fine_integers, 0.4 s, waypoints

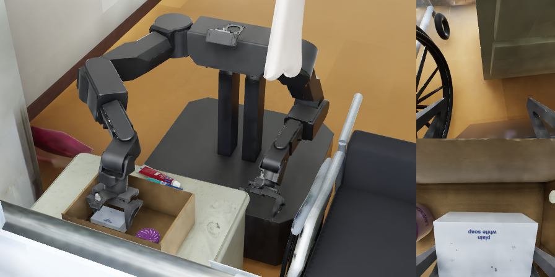R 751 -97 49, 29 -1 -96, -5 -100 -1, 85. L 348 174 -198, 76 -7 -65, -9 -100 0, 99. Base. Camera 1781 562 1230, -74 -29 -61, -36 93 0
75136,-9726,4909,31049,-716,4627,8500,34843,17383,-19801,28137,-1321,13067,9891,0,0,0

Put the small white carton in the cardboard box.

75374,-9637,3876,31119,-624,4695,7891,34847,17414,-19804,28138,-1203,13039,9891,-2,0,1
